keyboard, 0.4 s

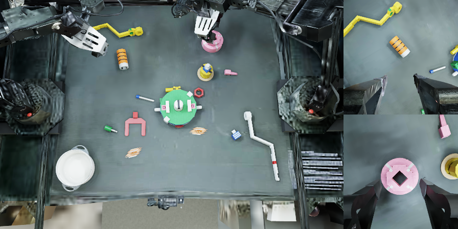R 149 917 521, 24 97 -10, -36 -1 -93, 61. L -228 809 405, 25 96 15, 85 -14 -50, 40. Camera 990, 0 97 24, 100 0 0

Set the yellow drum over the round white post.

R> a13 r23 s49 e9 x1
